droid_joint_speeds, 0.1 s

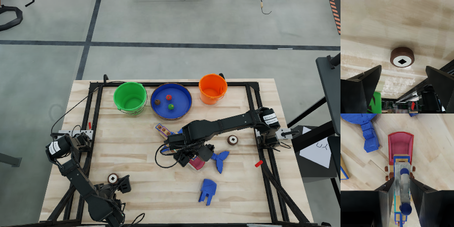R joints 10 116 102 -76 0 -127, -59 -74 134, 1 1 -100, -72 69 0, 22. L joints -55 114 76 -79 -10 18, -184 293 57, 48 12 -87, -24 97 0, 71. Camera -297 9 1021, 43 1 -90, -1 -100 -2

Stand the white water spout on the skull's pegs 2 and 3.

[0.00, 0.00, -0.17, 0.19, -0.04, 0.01, 0.91, 0.00, 0.00, 0.00, 0.00, 0.00, 0.00, 0.10]
